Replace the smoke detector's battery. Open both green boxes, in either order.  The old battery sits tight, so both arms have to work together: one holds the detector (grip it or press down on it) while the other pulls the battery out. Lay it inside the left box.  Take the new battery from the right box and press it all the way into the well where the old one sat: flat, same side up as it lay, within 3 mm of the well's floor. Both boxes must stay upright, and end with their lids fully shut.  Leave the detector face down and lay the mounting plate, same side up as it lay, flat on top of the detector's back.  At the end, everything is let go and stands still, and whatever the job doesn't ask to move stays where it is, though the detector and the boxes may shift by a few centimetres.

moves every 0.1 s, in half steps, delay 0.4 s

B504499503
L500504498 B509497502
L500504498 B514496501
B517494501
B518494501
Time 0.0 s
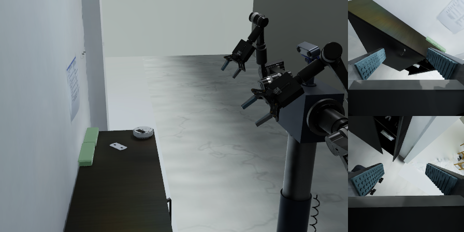C520 R575642813444582487440470574085 L568625596421560489459460582085 E500524

B518494502
B518494501
B518494501
B518494501
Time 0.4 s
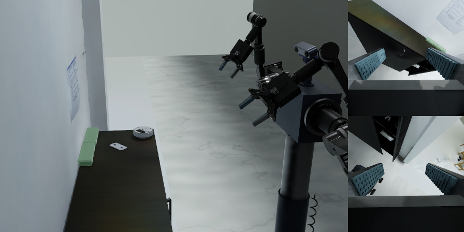C520 R570642813444582487440470574085 L564625596421560489458460581085 E500524

B518494501
B518494501
B518494502
B517494502
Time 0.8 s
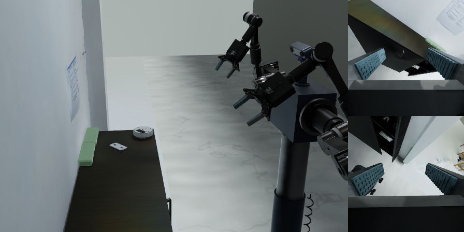C520 R566642813444582487439470574085 L560625597421560489458460581085 E500524

B517494501
B517494501
B518494501
B518494501
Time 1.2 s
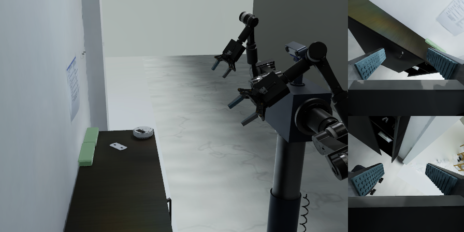C520 R560642814444582487439470574085 L554625597421560489458460581085 E500524

B518494501
B518494501
B518494501
B518494501
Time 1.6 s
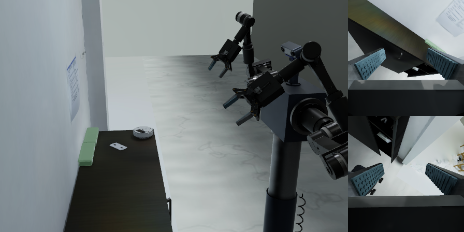C520 R555642814444582487439470574085 L549625598421560489458460581085 E500524

B518494502
B518494502
B518494501
B517494501
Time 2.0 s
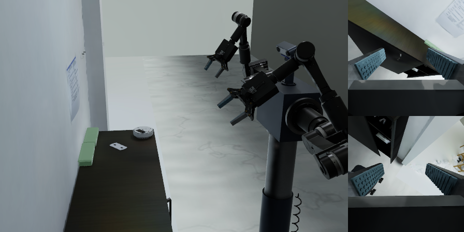C520 R549642815444582487439470573085 L545625598421560489458460581085 E500524

B517494501
B517494501
B518494501
B518494501
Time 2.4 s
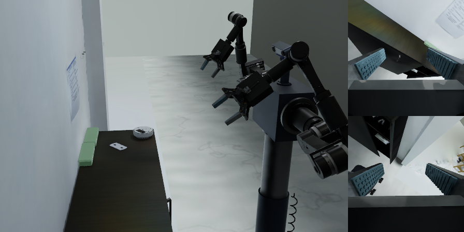C520 R544642815444582487439470573085 L540625599421560488458460581085 E500524

B518494501
B518494501
B518494501
B518494501
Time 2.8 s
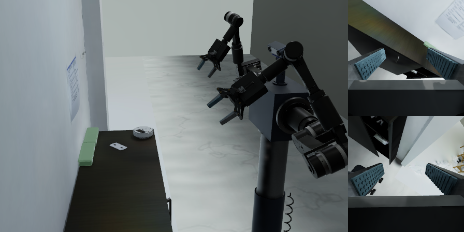C520 R539642816444582487439470573085 L535625599421560488457460581085 E500524

B518494501
B518494502
B518494502
B518494501
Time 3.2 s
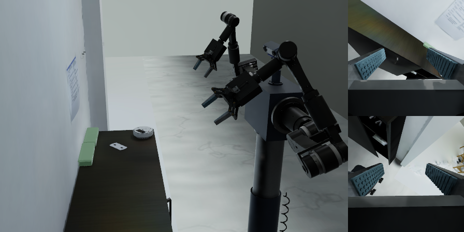C520 R534642816444582486439470573085 L530625600421560488457460581085 E500524

B517494501
B517494501
B517494501
B518494501
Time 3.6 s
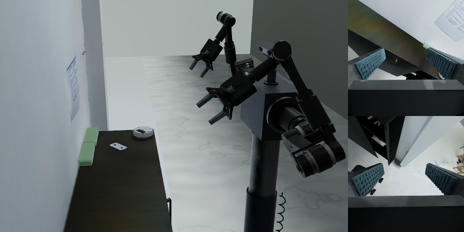C520 R529642817444582486438470573085 L526625600421560488457460581085 E500524

B518494501
B518494502
B518494501
B518494501
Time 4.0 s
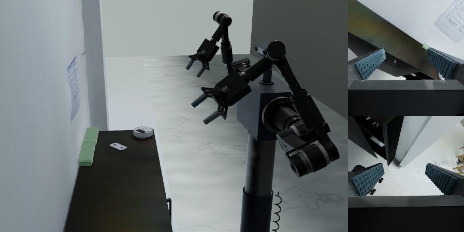C520 R524642817444582486438470573085 L521625601421560488457460581085 E500524

B518494501
B518494501
B518494501
B517494501
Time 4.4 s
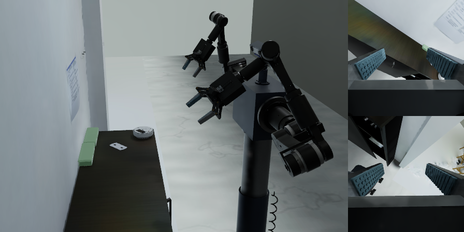C520 R518642818445582486438470573085 L516625601421560488457460581085 E500524

B517494501
B517494502
B518494502
B518494501
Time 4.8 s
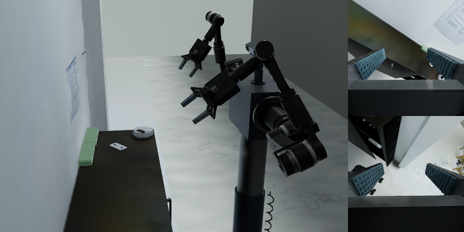C520 R514642818445582486438470573085 L511625602421560487457460581085 E500524

B518494501
B518494501
B518494501
B518494501
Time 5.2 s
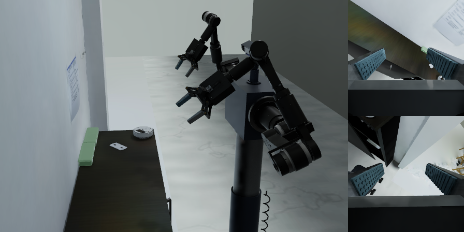C520 R508642819445582486438470573085 L507625602421560487456460580085 E500524

B518494501
B518494501
B518494501
B518494501
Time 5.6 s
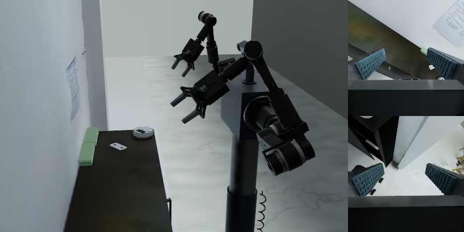C520 R502642819445582486438470572085 L501625602421560487456460580085 E500524

B517494501
B517494501
B517494502
B518494502
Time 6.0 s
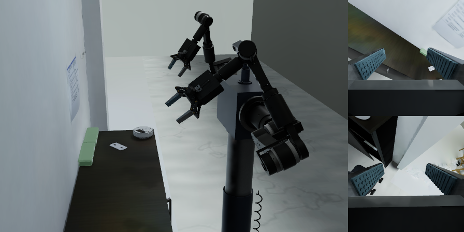C520 R497642819445582486438470572085 L496625603421560487456460580085 E500524

B518494501
B518494501
B518494501
B518494501
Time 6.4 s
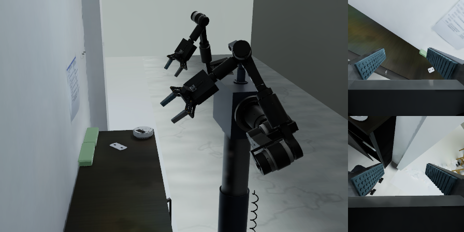C520 R492642820445582486437470572085 L492625603421560487456460580085 E500524

B518494501
B518494501
B518494501
B517494501
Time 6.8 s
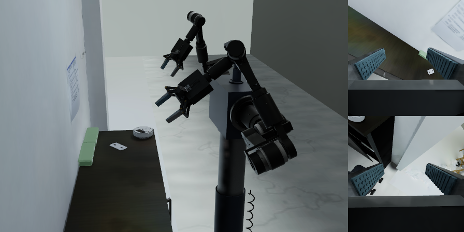C520 R487642820445582485437470572085 L488625603421560487456460580085 E500524

B517494501
B517494502
B518494502
B518494501
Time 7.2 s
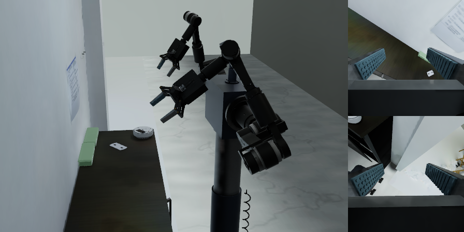C520 R482642821445582485437470572085 L482625604421560487456460580085 E500524

B513495501
B508497500
hold
hold
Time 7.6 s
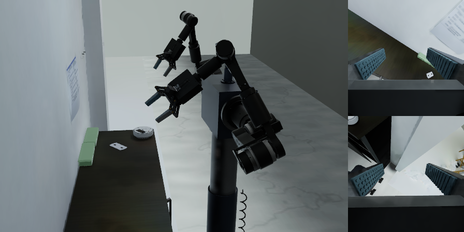C520 R477642821445582485437470572085 L478625604421560486456460580085 E500524

hold
hold
E500578
E500578
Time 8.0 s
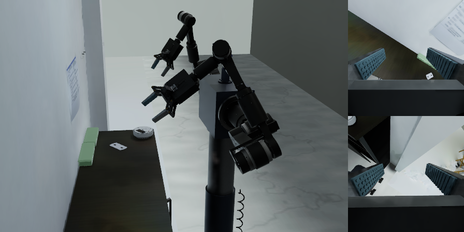C520 R474642821445582485437470572085 L476625604421560486456460580085 E500528

E500531
hold
hold
hold
L494502501
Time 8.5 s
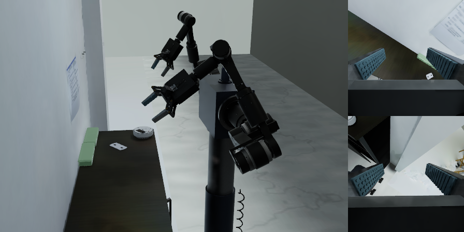C520 R474642821445582485437470572085 L476625604421560486456460580085 E500539

L478502506497502495500
L459506514494506491500
L436514524494508487500
L418526535493510482500
L405540547490514480500
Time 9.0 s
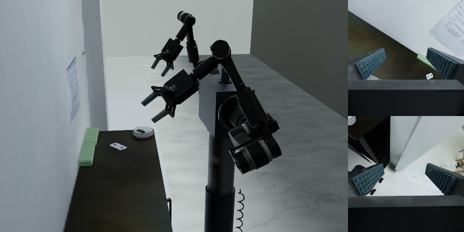C520 R474642821445582485437470572085 L474625605421560486455460580085 E500540

L394556561490516480500
L389574576492518478500
L391592589492518476500
L399608600492518478500
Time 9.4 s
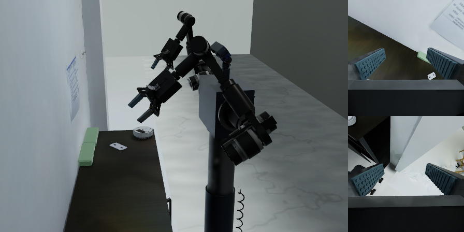C520 R474642821445582485437470572085 L460629610428568488457469585085 E500540

L412618605494520478500
L430620604496518481500
L448614600497516483500
L463598586497514485500
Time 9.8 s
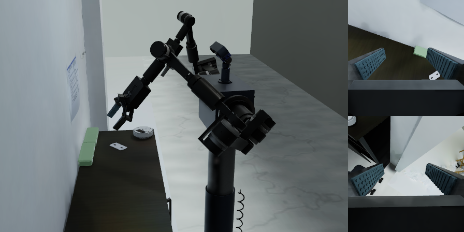C520 R474642821445582485437470572085 L433649629440579493466482592085 E500540

L477576567498510489500
L490546541499506494500
L497516514
L499502504
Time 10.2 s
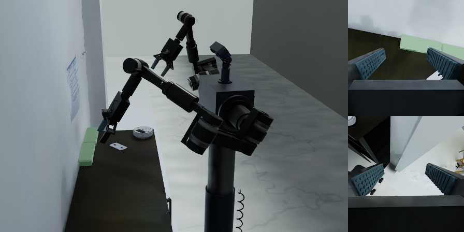C520 R474642821445582485437470572085 L421673650450587497475489596085 E500540

hold
hold
hold
hold
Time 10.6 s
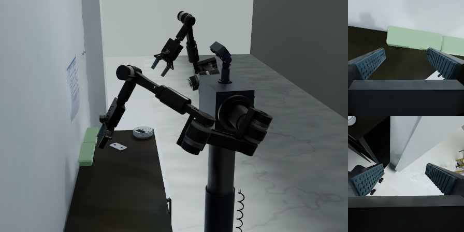C520 R474642821445582485437470572085 L419679655452588498478490597085 E500540

R496498499
R487492495498504500500
R474486489496510497500
R461480480496514497500
R448476472496516497500
R436476463495518495500
R424478451495522495500
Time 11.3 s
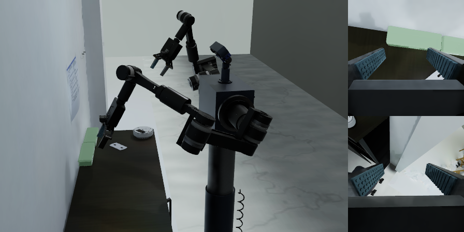C520 R472640820445582486439472575085 L419679655452588498478490597085 E500540

R415482437495522495500
R407490423493522495500
R404502408493522497500
R401516393493522497500
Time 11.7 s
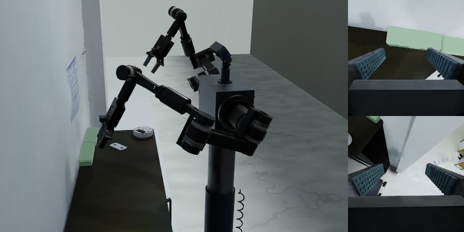C520 R458634812446583490451478584085 L419679655452588498478490597085 E500540

R403530379493522497500
R409546368491520496500
R417560360491518496500
R429574354491516496500
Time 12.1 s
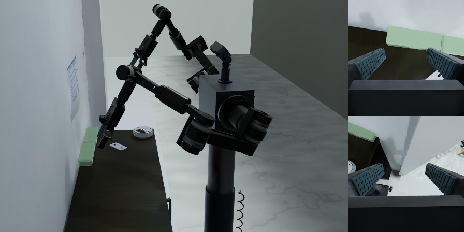C520 R437634793447584494467486593085 L419679655452588498478490597085 E500540

R445586351491514494500
R459592354489514494500
R472592360489512496500
R486592371491510496500
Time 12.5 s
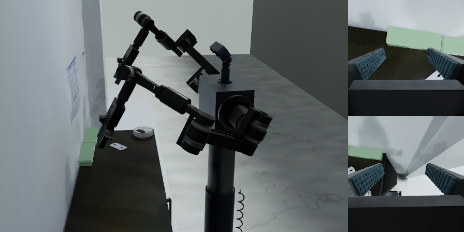C520 R420643767448585495481494598085 L419679655452588498478490597085 E500540

R498586384491508494500
R505576399491506494500
R509564420493504497500
R511546443496502497500
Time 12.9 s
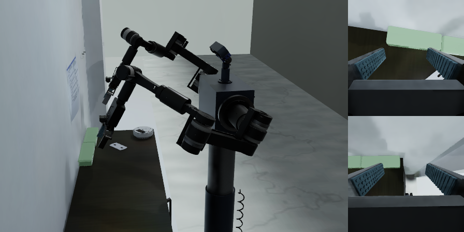C520 R411664734451587493493505600085 L419679655452588498478490597085 E500540

R507526467
R502510488
hold
hold
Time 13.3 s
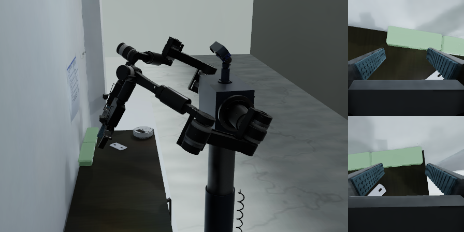C520 R412676717453588490497510599085 L419679655452588498478490597085 E500540

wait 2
R499512504498502500465 L498512500500500502464
R497520506498502502465 L496522501500500502464
R495520507500500500474 L494522499500500500473
R497520507500500500494 L496518499500500500493
